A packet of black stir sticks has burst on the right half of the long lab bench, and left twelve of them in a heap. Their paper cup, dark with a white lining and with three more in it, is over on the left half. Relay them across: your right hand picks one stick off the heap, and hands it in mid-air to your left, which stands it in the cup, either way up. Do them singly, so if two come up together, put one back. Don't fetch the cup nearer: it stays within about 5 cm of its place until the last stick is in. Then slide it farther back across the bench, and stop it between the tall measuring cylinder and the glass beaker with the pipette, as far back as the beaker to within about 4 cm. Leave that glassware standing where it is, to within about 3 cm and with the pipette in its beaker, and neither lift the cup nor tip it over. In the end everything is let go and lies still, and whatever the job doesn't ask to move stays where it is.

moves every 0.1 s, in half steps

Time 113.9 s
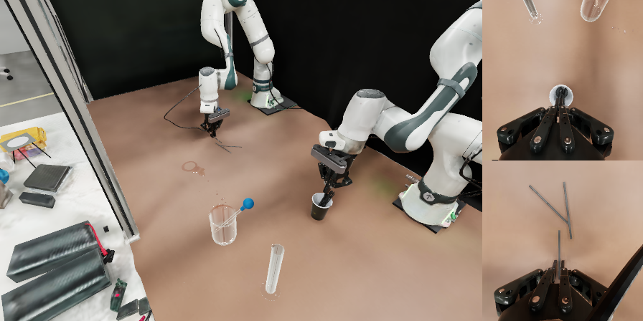C540 R463696532500600500422500438011e483547611 L576664400485598490444500583002e680531423

L494522499
L494516499
R500502500 L497504499498500501514
L499500503498500501512
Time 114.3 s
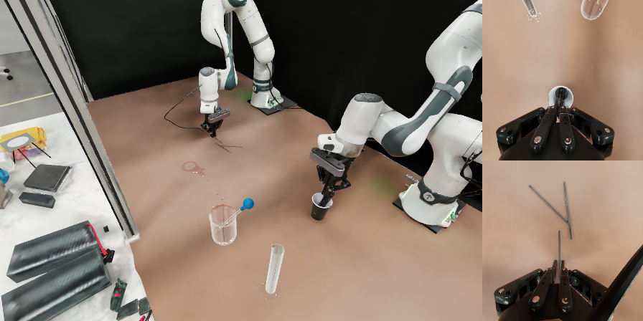C540 R463696532500600500422500438011e483547610 L576666400485598489444500583009e678531422

R500502500502500499489 L498488501500500500510
R501502502502500499489 L497476502
R501492502502500499491 L491460511507502503500
R504482502 L487454521513502505500
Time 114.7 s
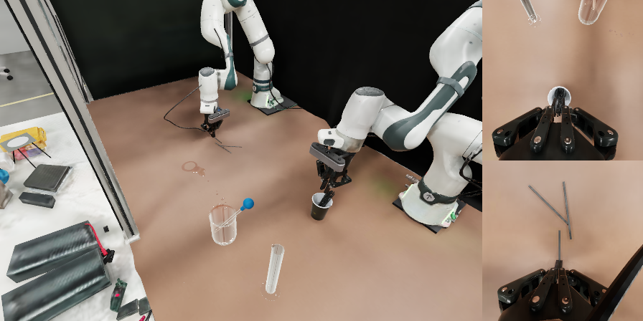C540 R463696532500600500422500438002e483547610 L574662400484598490444499583014e681531423

R510460493495500496500 L480452528520502508516
R515444487487502492500 L471452536523504509516
R530442477486502490498 L464458544522504507513
R539448471489500491498 L466464542519502507500
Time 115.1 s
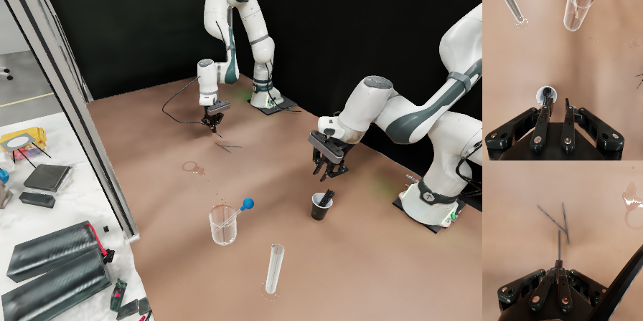C540 R465687529504600493421499439002e488543615 L569652407478597504446484583030e686531421

R541458468493500493498 L470474537515502504500
R538464467494502494498 L470478537515502504500
R540468466491502494498 L467480537516502506500
R548466457490500492498 L465478541516502506500
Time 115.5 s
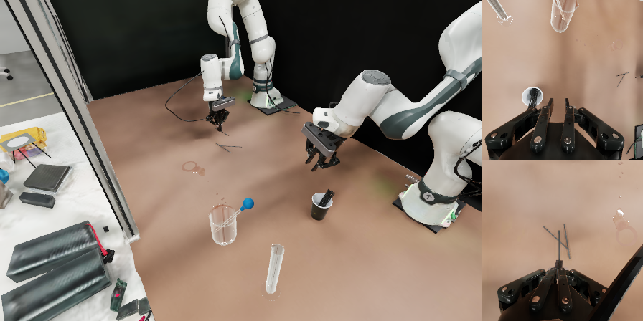C540 R475679519509599486421498439002e491541617 L562646416474595516448472581030e684530418

R531478474494500494498 L478488525509502503500
R530482473497502495498 L477490527509502503500
R539478464494502494498 L470488535513502505500
R552470448491500494498 L460484544517502508500
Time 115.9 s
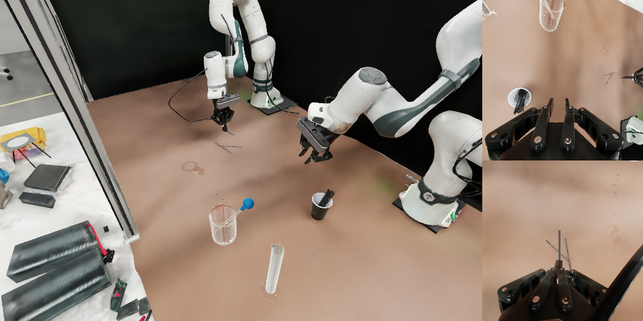C540 R481675513512598481420498440002e491541617 L557643421471593522449466579030e682530416

R531482471495502496498 L474492525511502505500
R529486471494502494498 L477494523509502503500
R537482463493502493498 L470492535511500505500
R552478448492500491498 L459488547514502507500
